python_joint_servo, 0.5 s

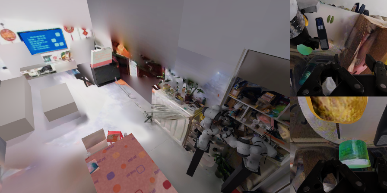R joints -37 -70 117 -146 52 158 63, 349 -6 44, 64 -30 -70, 44 90 1, 63. L joints -25 -33 5 -163 6 137 -10, 344 177 219, 13 -4 -99, 27 96 0, 64. Camera -1488 495 1805, 70 38 -61, 48 -88 0
right.servo_j([-0.650, -1.217, 2.042, -2.547, 0.913, 2.753, 1.105])
right.gripper.move(0.063)
left.servo_j([-0.437, -0.583, 0.080, -2.842, 0.097, 2.399, -0.179])
left.gripper.move(0.064)

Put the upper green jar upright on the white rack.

right.servo_j([-0.693, -1.240, 2.099, -2.520, 0.914, 2.812, 1.102])
right.gripper.move(0.023)
